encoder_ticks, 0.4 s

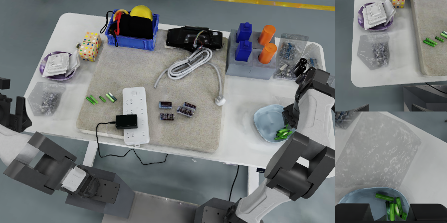R joints -17 109 89 -58 17 40, 356 -380 53, 12 -34 -93, -86 -50 8, 15. L joints 75 80 83 -85 33 72, 115 467 173, 56 -1 -83, 1 -100 1, 73. Camera -59 -45 873, 41 10 -91, 23 -97 0
1854,3292,3065,1392,2240,2506,15,2906,2956,2997,1086,2426,2871,73

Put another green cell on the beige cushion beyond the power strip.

1855,3328,3063,1389,2239,2507,15,2906,2956,2997,1086,2426,2871,73
